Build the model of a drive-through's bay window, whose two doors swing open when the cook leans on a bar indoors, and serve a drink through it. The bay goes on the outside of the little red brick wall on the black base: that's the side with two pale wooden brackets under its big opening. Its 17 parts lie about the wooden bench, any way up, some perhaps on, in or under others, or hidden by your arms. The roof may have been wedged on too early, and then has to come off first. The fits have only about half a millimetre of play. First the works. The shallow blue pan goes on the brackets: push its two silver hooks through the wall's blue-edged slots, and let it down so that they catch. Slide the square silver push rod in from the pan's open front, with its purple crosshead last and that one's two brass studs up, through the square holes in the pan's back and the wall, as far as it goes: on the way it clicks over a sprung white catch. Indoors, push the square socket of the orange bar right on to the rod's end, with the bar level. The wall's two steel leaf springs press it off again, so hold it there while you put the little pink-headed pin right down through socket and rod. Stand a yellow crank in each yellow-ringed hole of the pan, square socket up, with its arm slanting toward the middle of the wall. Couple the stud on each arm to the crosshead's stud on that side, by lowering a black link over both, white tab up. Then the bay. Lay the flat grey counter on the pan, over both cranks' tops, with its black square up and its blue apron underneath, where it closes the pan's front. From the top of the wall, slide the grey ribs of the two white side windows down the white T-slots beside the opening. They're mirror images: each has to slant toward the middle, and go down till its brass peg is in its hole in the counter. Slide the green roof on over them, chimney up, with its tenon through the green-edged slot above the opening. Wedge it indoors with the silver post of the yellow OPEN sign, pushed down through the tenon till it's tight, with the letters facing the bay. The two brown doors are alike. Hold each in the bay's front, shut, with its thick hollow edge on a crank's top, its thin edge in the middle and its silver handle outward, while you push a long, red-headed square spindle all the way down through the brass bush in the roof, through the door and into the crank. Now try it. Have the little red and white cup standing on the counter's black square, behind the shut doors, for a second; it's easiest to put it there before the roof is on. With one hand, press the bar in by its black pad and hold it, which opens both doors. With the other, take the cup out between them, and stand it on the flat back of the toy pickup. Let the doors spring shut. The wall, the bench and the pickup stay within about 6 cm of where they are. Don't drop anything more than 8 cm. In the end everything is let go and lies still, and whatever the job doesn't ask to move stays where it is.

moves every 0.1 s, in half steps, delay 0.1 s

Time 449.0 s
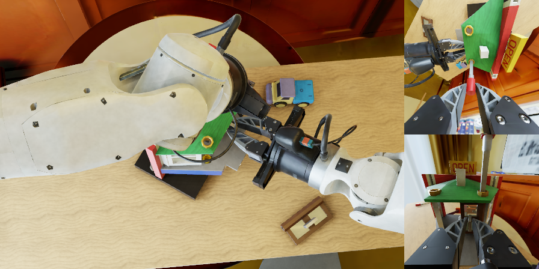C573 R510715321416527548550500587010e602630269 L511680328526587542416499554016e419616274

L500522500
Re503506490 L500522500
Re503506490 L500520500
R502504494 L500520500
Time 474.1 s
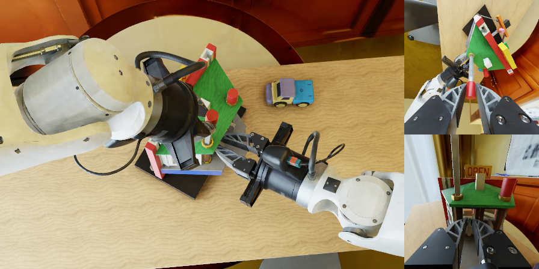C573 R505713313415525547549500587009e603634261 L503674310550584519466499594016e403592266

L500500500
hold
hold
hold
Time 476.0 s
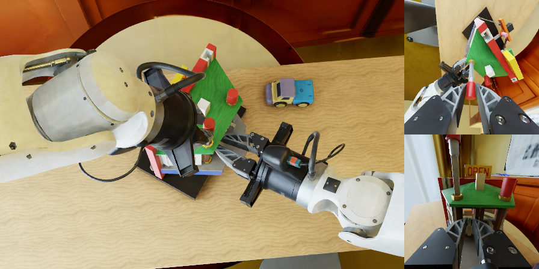C573 R505713313415525547549500587009e603634261 L502682309548585519465499594016e404595267

L494530498
L492530497
L494528498
L494528498
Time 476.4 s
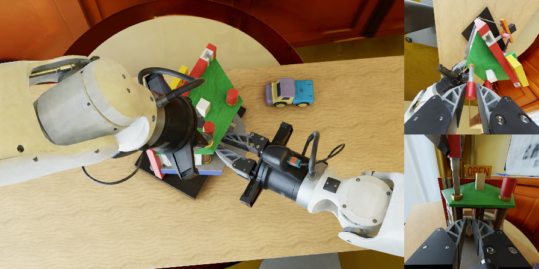C573 R505713313415525547549500587009e603634261 L502686309548586519465499594016e405597268

L494528498
L494528498
L494528498
L496526498
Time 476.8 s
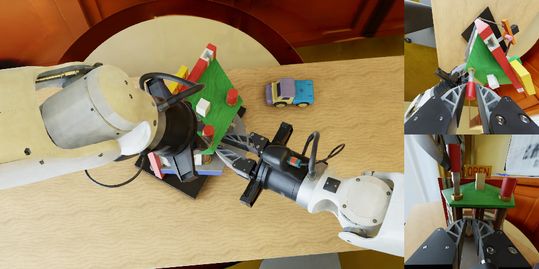C573 R505713313415525547549500587009e603634261 L502690309548586518465500594016e406599268

L496526498
L496524498
L496518500
L496516500
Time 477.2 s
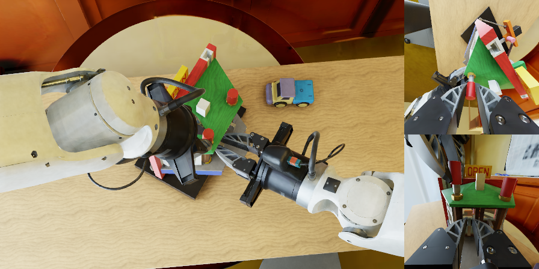C573 R505713313415525547549500587009e603634261 L502693309548586518465500594016e407600269

L496516498
L496520498
L496514498
L496516498
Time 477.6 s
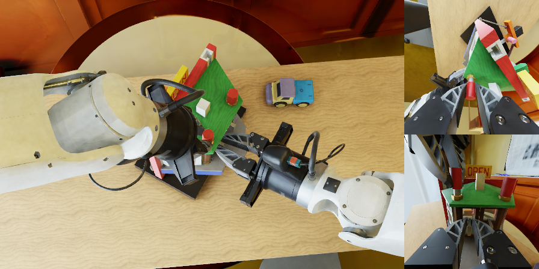C573 R505713313415525547549500587009e603634261 L502695310548586518465500594016e407601269

L496518498
L496518498
L498514498
L498510498
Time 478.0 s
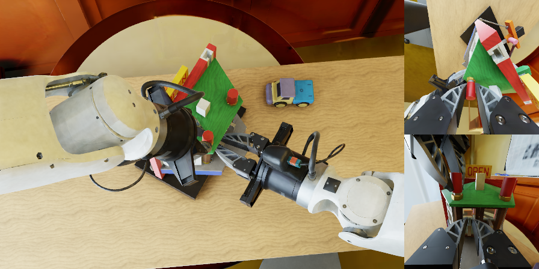C573 R505713313415525547549500587009e603634261 L502696310548586518465500594016e408602269

L498506498
L498506498
L498504498
L498504498
L498504498
L498502498
hold
L500500500
L502496500
L502496500500500500514
L502498500500500500509
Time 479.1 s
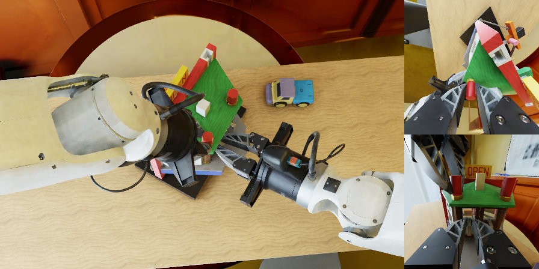C573 R505713313415525547549500587009e603634261 L501697309547586518465500593018e408602270

L504496500500500498505
L506494502
L506494502
L504494502
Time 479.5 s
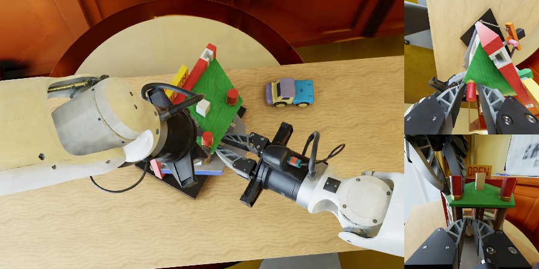C573 R505713313415525547549500587009e603634261 L501698309547587518464500593024e407602269

L502488500
L498480500
L492470497
L490462497
L490462497
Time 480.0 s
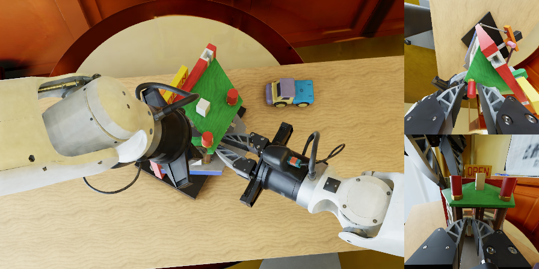C573 R505713313415525547549500587009e603634261 L499695308547587518464500593024e406600268

L492464499
L498476502
L504486504
L506490502
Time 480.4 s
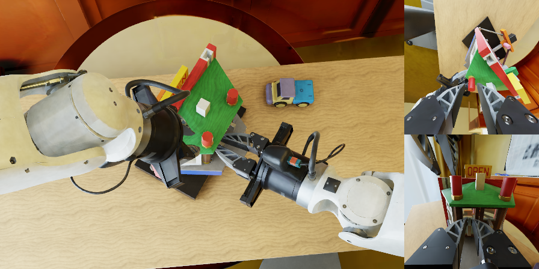C573 R505713313415525547549500587009e603634261 L497691307547587518464500593024e403598265

L506490502
L506492504
L506492504
L506492504
L506492504
L506490504
L506490504
L506492502
L506494502
L506494502
L504494502
L504494502
L506494502
L506494502
L504494502
L504494502
L506494502
L506494502
L504494502
L504494502
L504494502
L504494502
R500500500500500500505 L504494502
R500500500500500500505 L504496502
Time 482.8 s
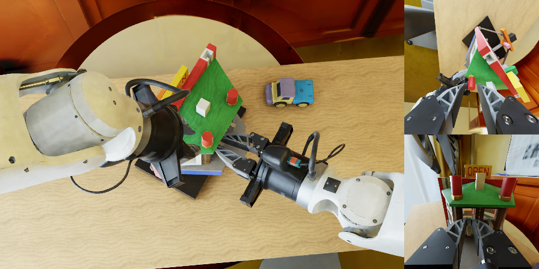C573 R505713313415525547549500587011e603634261 L497690308547586518464500593024e403598265

L504498500
L502498500
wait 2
R506498496 L469490508487482491500
R515496493 L439482515472466480500
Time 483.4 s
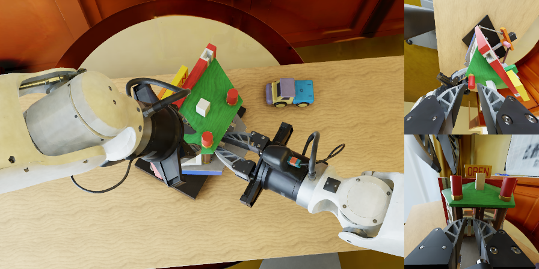C573 R505713313415525547549500587014e604634261 L497689307549586517463503593024e402597264

R529496486 L411484535460448473476
R540498481 L404486543452440470476
R547514486496500494500 L419514562444436473490
R553530492495500490500 L438540579439432479500
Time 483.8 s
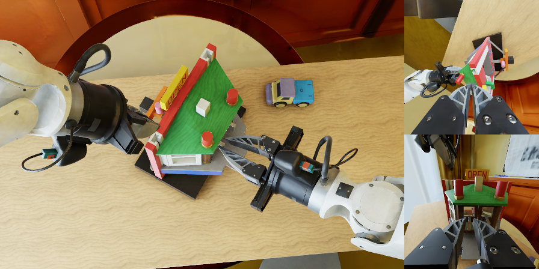C573 R510712310415526546548501588014e607632260 L479686315562578510434545559000e397599257

R550540502495502488540 L455560587439432481500
R544546507495502488540 L461570587437432481500
R524530504496500494529 L467592568441430483500
R508512501498500498510 L470610552447426484500
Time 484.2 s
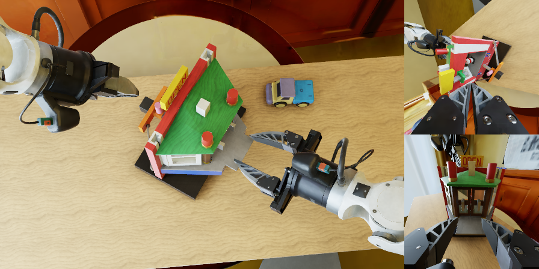C573 R518719311417533546549500587055e608631259 L472699333569571510429570495000e405609263

L472626526449426484500
L474630518451426486500
L485616511463442489500
L498596506473458492500
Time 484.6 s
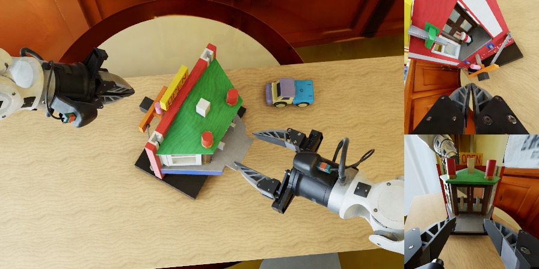C573 R518719311417532546549500587057e608631259 L468720339570569521451567445000e414622266

L504566502484478497500
L510542501494494500500
L508518503
L502508498
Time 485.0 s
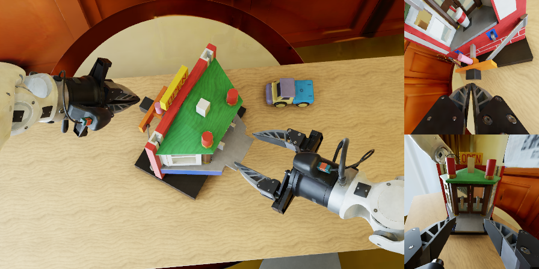C573 R518719311417533546549500587057e608631259 L469731340568569524461562432000e423631267

hold
hold
L500502496
L502504494
L505504492
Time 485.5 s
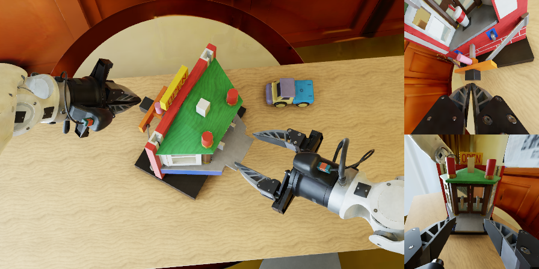C573 R518719311417533546549500587057e608631259 L469732340568569524461562432000e423631267

L507502491500498500500
L509502491
L513500489
L515500491
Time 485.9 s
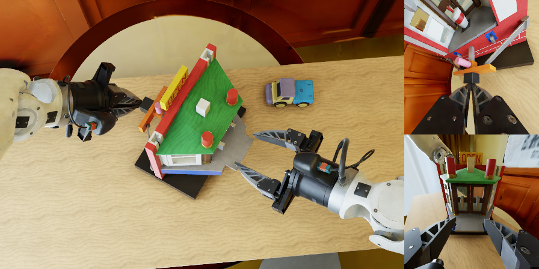C573 R518719311417533546549500587057e608631259 L470732338568569525462563432000e421631266

L515500491
L517500489
L523498486
L527498484
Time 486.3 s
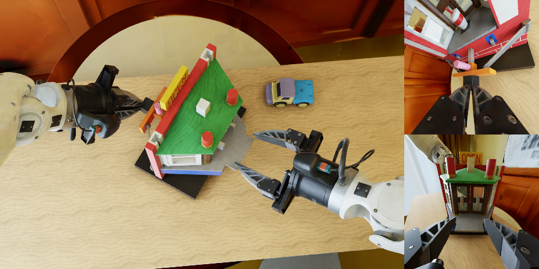C573 R518719311417533546549500587057e608631259 L471732337567570527462562432000e420630265

L531498484
L531498484
L527498484
L521498486
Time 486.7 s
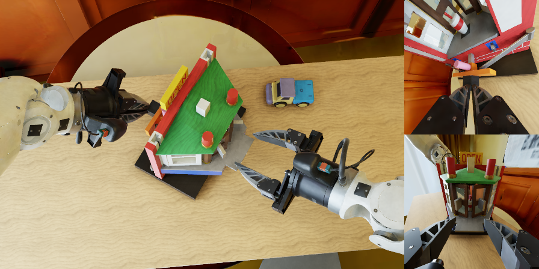C573 R518719311417533546549500587057e608631259 L475732335567569526462562432000e419630265

L519498487
L519500487
L517500489
L517500489
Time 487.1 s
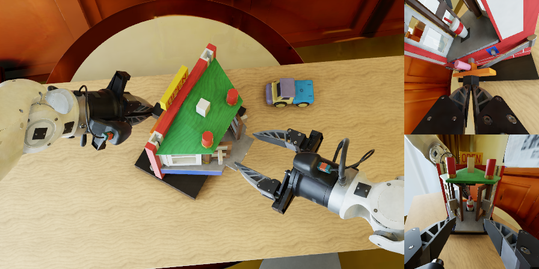C573 R518719311417533546549500587057e608631259 L476732334567569526462563432000e418630264

L517500489
L515500489
L511500491
L509500493
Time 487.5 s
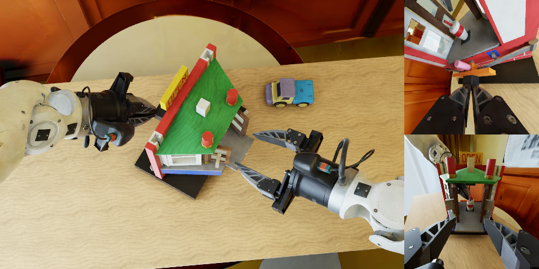C573 R518720311417533546549500587057e608631259 L477732334567569526462563432000e418629264

L509500493
L509500493
L506500494
L506502496
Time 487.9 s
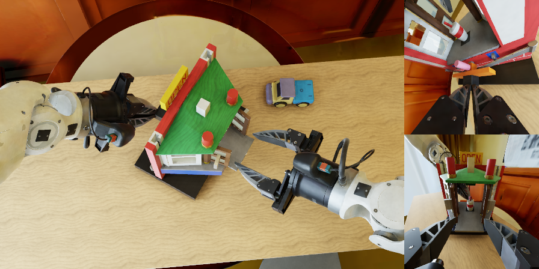C573 R518720311417533546549500587057e608631259 L478732333568569526462563432000e418629264

L506502496
L506500496
L506500496
L504500496
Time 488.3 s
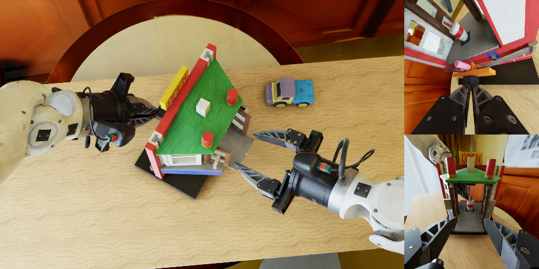C573 R518720311417533546549500587057e608631259 L478732333568569526462562432000e418629264

L504500496
L504500496
L504500496
L504502498
L504502498
L504500496
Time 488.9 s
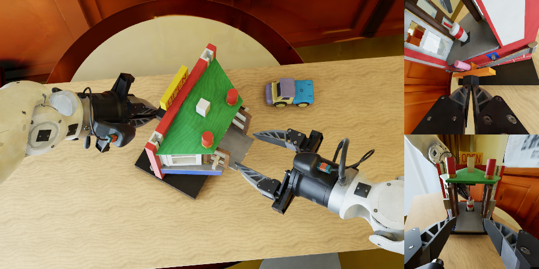C573 R518720311417533546549500587057e608631259 L478732333568569526462562432000e418629264

L504500496
L504500496
L504502498
L504502498
L504500498
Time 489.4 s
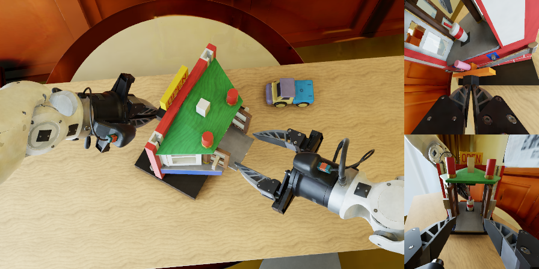C573 R518720311418533546549500587057e607631259 L478732333568569526462562432000e418629264

L502500496
L502500496
L504500498
L504500498
L504500498
R490504505 L506500496
R479508512 L508500495
R466502519 L508500495
R458496525 L508500495
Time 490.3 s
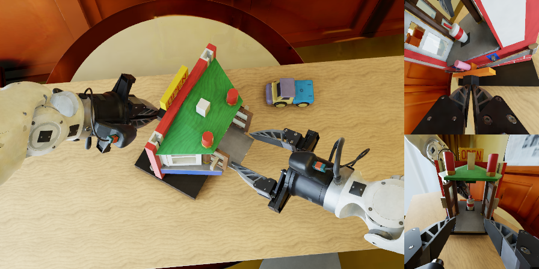C573 R515721312418534546549501587057e606633260 L478731333568569526462562432000e418629264

R464494521502500502515 L508500495
R473494518502500502515 L506500494
R485496513502500500508 L506500494
R491494509 L508500495
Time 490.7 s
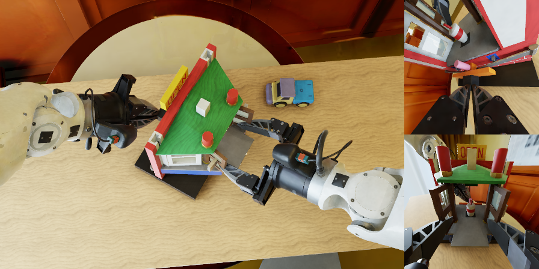C573 R510721315417533546549500587072e603634262 L478732333567569526462562432000e417629264

R496496506502500500478 L508500495
R498496504502500500478 L508500495
R498496504500500500488 L506500494
R498496504 L506500494
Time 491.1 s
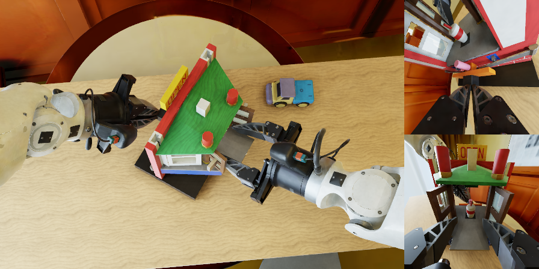C573 R510721315418533546549500587051e603635262 L478732333567569526462562432000e417629264

R498496504 L508500495
R498496504 L508500495
R498496504 L508500495
R496496506502500502479 L508500495
R494496506502500502479 L506500494
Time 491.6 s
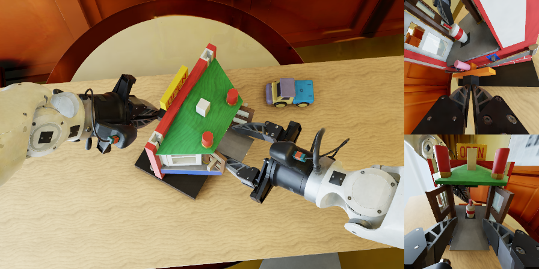C573 R510721316418533546549500587041e602635262 L478732333567569526462562432000e417629264

R487496509502500500489 L506500494
R483496511 L508500495
R479496514 L508500495
R477500516 L508500495
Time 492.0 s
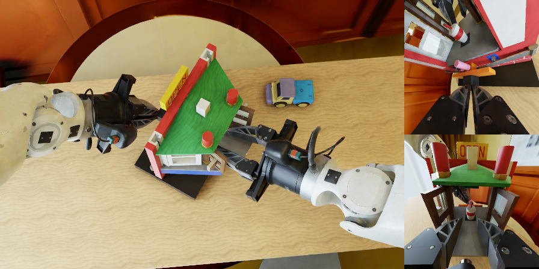C573 R508721316418533546548500587030e601635263 L478732333567569526462562432000e417629264

R476498518 L508500495
R477496516 L508500495
R477494516 L506500494
R479494514 L506500494
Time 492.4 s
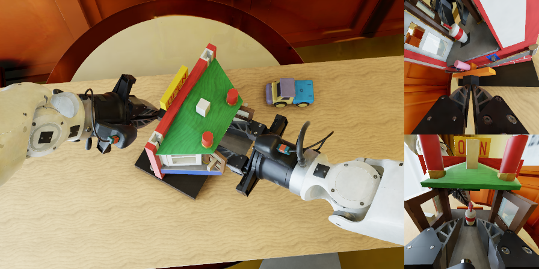C573 R503722319418533546549500587030e598637265 L478732333567569526462562432000e417629264

R483494513 L508500495
R485496511 L508500495
R491496509 L508500495
R494494506 L508500495
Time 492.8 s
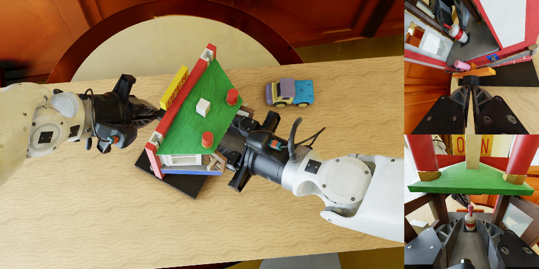C573 R501722320418533546549500587030e597638266 L478732333567569526462562432000e417629264

R498496504500500502471 L508500495
R498496504500500502471 L508500495
R498496504500500500480 L508500495
R498496504500500500480 L506500494
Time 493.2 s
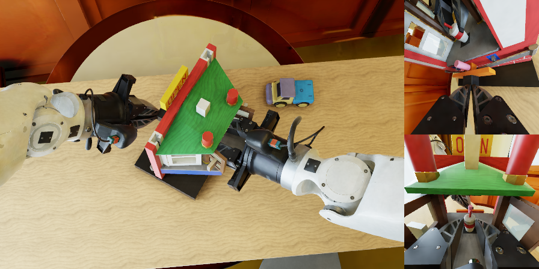C573 R501722321417533546549500587022e597638266 L478732333567569526462562432000e417629264

R498496504502500500480 L506500494
R500492502 L508500495
R502490502 L508500495
R510490497 L508500495
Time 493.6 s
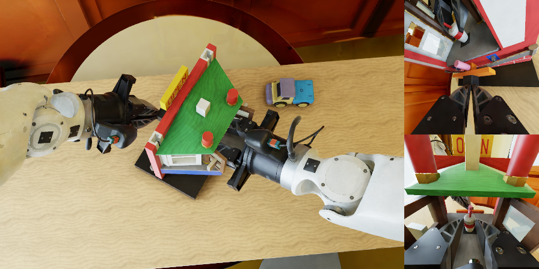C573 R501721320417533546548500587022e597637265 L478731333567569526462562432000e417629264

R519492493 L508500495
R525494490 L508500495
R527498486 L508500495
R533498483 L506500494
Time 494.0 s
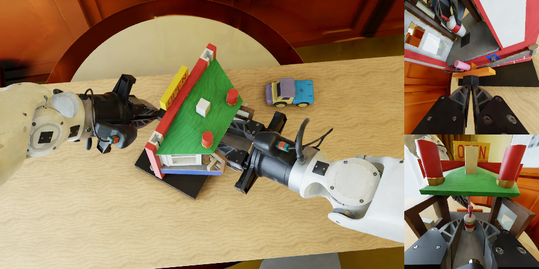C573 R505720319417533546548500587022e600636264 L478731333567569526462562432000e417629264

R540496479 L508500495
R542498477 L508500495
R538498481 L508500495
R529498484 L508500495
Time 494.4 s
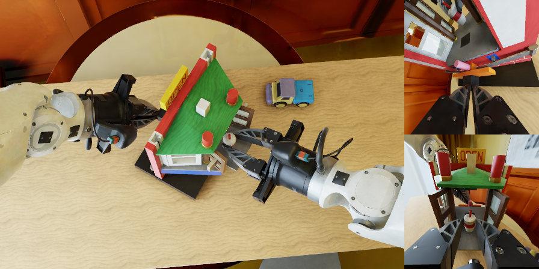C573 R512720314418533546549500587022e604633262 L478731333567569526462562432000e417629264

R521496488 L508500495
R517498489 L508500495
R515498491 L508500495
R513498493 L508500495
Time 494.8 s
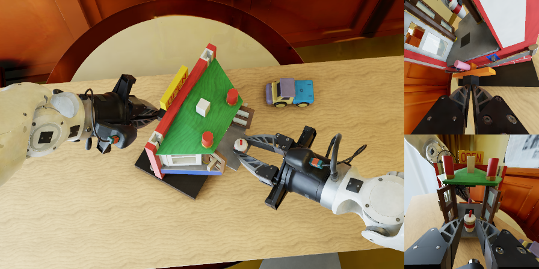C573 R516720313418533546549499587022e607631260 L478731333567569526462562432000e417629264

R509496493 L508500495
R507496492 L508500495
R509498493 L508500495
R508498495 L508500495
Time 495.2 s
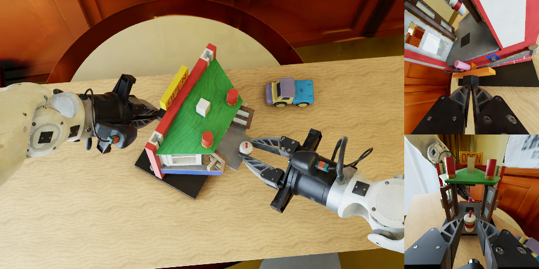C573 R518719311418533546549500587022e608631260 L478731333567569526462562432000e417629264

R506498494 L508500495
R502496496 L508500495
L508500495
L508500495
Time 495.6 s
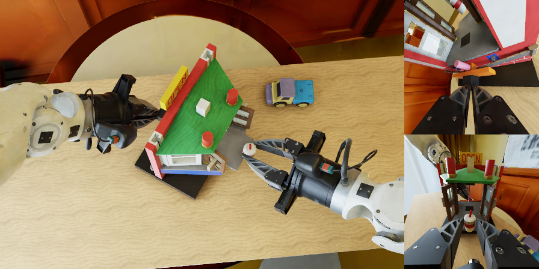C573 R519719311418533546549500587022e608630259 L478731333567569526462562432000e417629264

L508500495
L508500495
L508500495
L508500495
L508500495
R522502524500510502490 L508500495
R546506548500520502490 L508500495
R567516569498530498490 L508500495
R576518582498536498490 L508500495
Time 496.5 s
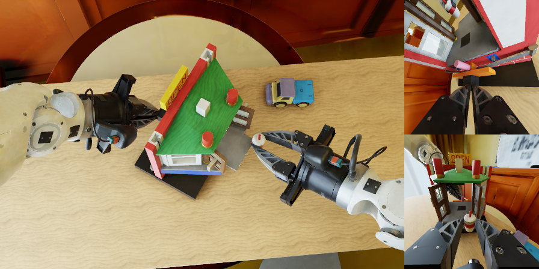C573 R525720317422532554557501582022e608631259 L478731333567569526462562432000e417629264

R575522590500536500490 L508500495
R573526594500536500490 L508500495
R563530593500534500490 L508500495
R555530591500532500490 L508500495
